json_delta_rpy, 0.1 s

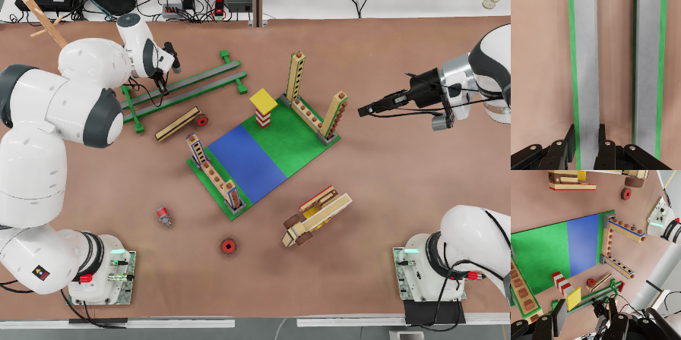R 327 -262 360, 2 77 -64, -54 55 64, 51. L 644 384 14, 0 0 -100, -92 -40 0, 26. Camera -87 15 1036, 35 1 -94, -1 -100 -1

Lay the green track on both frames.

{"right": {"grip": 0.59}, "left": {"position": {"x": -0.1, "y": 0.0, "z": 3.5}, "grip": 0.00}}
